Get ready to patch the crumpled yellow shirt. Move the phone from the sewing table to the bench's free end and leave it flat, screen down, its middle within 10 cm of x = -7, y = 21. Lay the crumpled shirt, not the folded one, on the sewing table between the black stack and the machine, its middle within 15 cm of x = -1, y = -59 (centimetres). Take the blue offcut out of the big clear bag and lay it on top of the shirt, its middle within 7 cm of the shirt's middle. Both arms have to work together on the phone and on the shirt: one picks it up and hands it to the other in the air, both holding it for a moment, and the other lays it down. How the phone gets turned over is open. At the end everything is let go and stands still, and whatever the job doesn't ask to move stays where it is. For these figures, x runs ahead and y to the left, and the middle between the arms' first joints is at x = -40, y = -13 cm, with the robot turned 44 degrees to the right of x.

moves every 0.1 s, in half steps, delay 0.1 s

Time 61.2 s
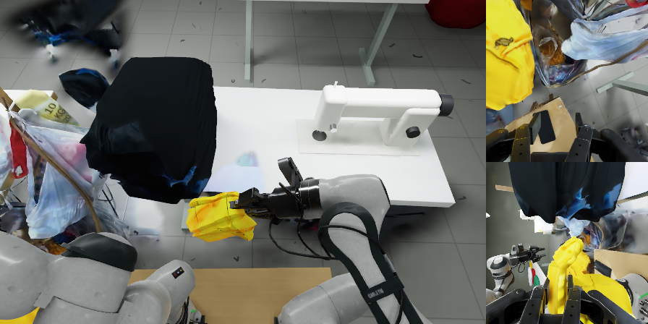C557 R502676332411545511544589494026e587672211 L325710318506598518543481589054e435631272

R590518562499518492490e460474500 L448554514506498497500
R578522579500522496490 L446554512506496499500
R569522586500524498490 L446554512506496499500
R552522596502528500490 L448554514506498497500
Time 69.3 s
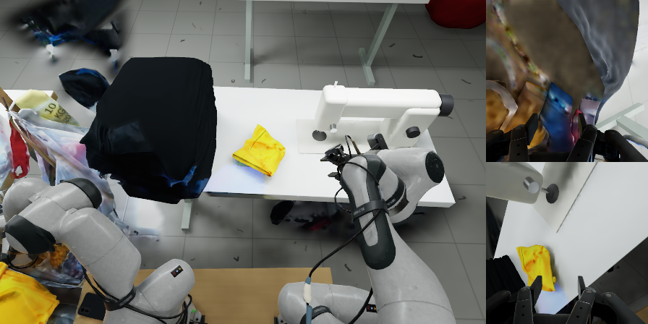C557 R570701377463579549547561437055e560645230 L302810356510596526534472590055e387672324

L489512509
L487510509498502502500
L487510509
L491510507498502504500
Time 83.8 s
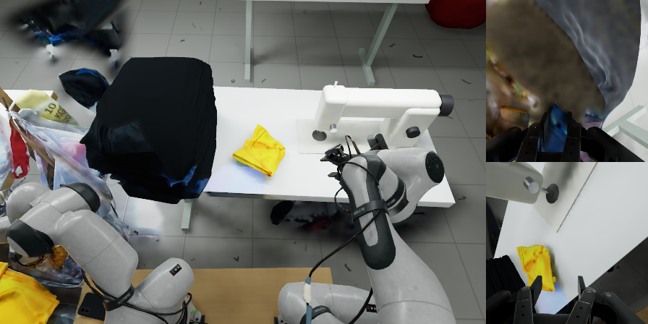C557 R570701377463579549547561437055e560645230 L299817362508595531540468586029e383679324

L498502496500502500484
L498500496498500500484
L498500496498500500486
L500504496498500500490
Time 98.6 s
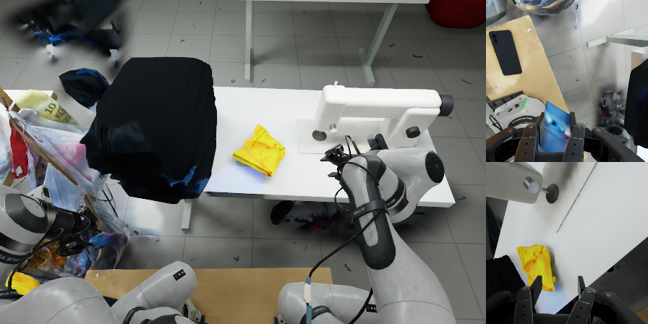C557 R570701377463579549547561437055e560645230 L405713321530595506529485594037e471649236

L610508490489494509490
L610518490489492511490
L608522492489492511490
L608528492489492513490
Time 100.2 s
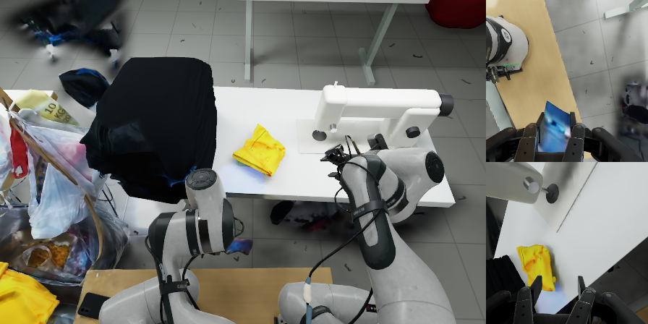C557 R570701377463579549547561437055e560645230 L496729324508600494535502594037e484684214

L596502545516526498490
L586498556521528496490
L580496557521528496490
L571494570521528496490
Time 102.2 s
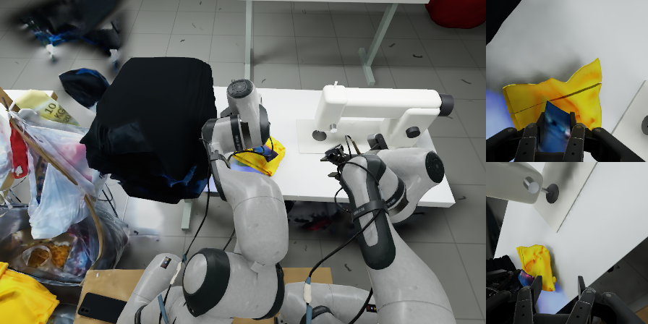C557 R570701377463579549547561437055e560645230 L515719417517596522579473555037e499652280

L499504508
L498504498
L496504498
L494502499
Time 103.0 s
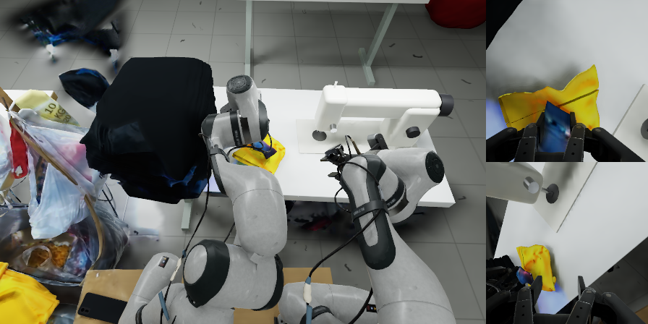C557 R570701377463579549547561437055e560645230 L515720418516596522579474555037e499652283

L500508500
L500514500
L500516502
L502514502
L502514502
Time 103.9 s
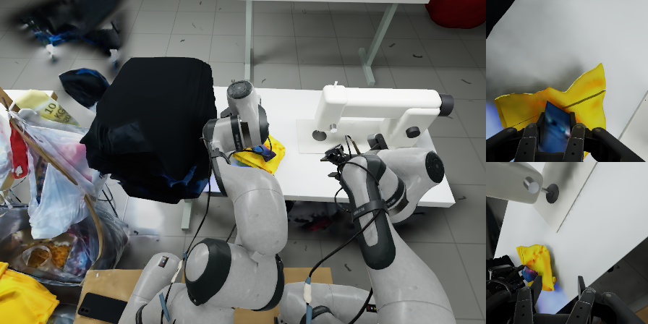C557 R570701377463579549547561437055e560645230 L515725418516596522579474555037e500653283

L498512502
L498516502
L500500500
L500500500
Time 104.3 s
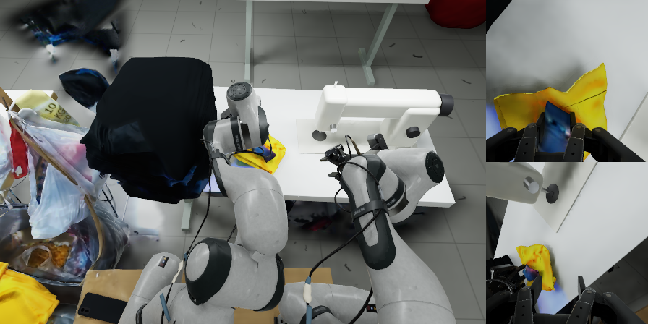C557 R570701377463579549547561437055e560645230 L515725418517596522579474555037e500653283

hold
hold
hold
L498502500500500500524
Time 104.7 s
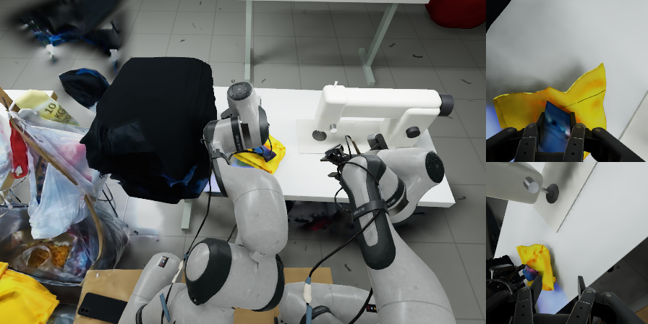C557 R570701377463579549547561437055e560645230 L515725418516596522579474555037e500653283

L498502500500500500524
L498502500500500500524
L500500500500500500522
L502498502500500498512
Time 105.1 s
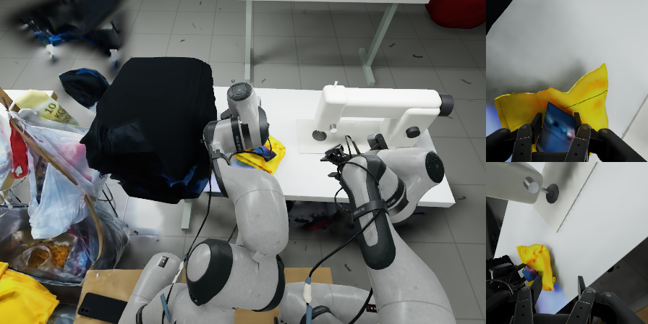C557 R570701377463579549547561437055e560645230 L515726418516596522579474555060e500653283

hold
hold
hold
hold
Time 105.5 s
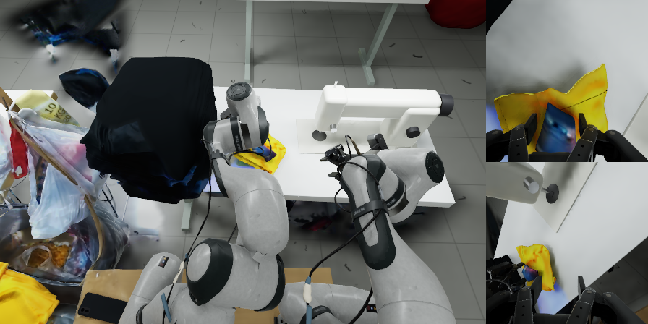C557 R570701377463579549547561437055e560645230 L515725418517596522579474555061e500653283

hold
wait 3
L496482496
L493462491
L495442469
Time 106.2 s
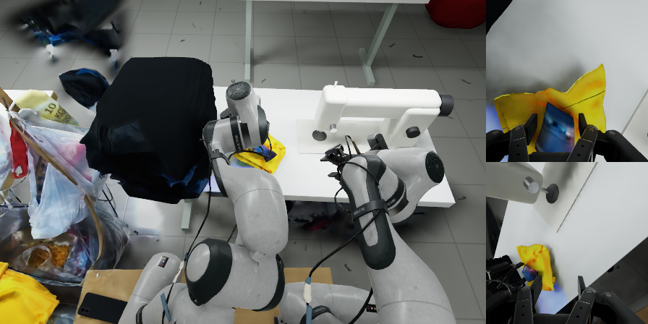C557 R570701377463579549547561437055e560645230 L514722417517596522579473555061e499653281

L499438454
L509444433
L513452421
L510462431
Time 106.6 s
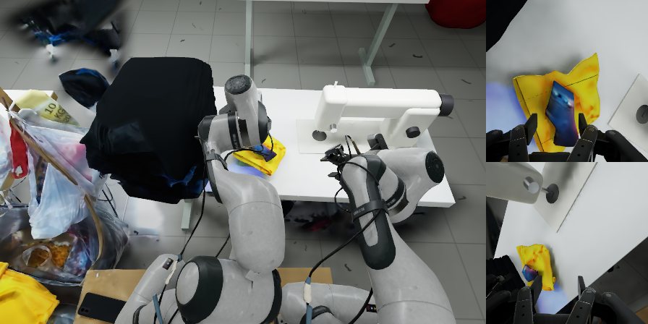C557 R570701377463579549547561437055e560645230 L517709404517596522579473555061e497651271

L506470446
L498486478
L497496492
hold
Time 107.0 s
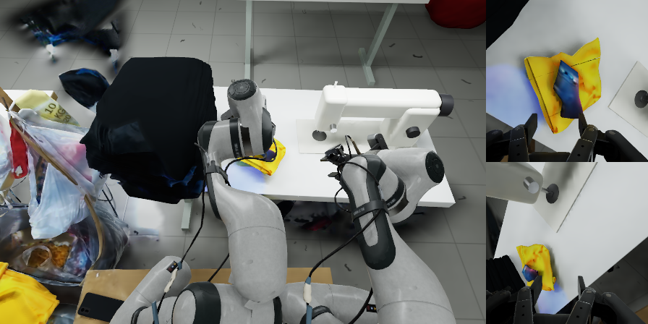C557 R570701377463579549547561437055e560645230 L517707399517596522579473555061e497652265

hold
hold
hold
hold
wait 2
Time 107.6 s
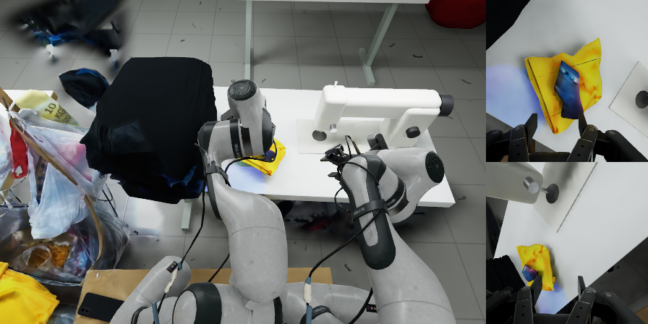C557 R570701377463579549547561437055e560645230 L517707399517596522579473555061e497652265

hold
hold
hold
hold
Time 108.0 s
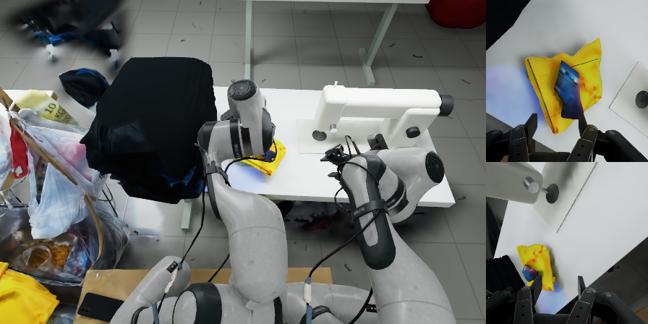C557 R570701377463579549547561437055e560645230 L517707399517596522579473555061e497652265

hold
hold
hold
hold
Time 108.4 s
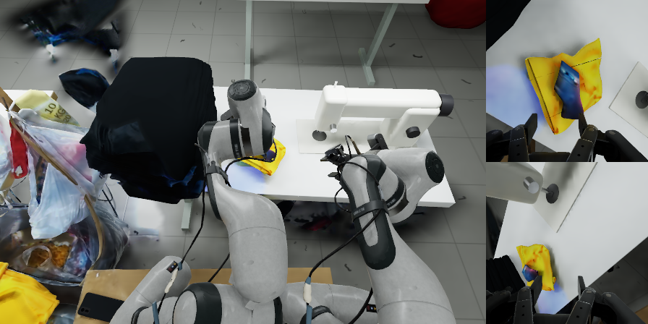C557 R570701377463579549547561437055e560645230 L517707399517596522579473555061e497652265

done
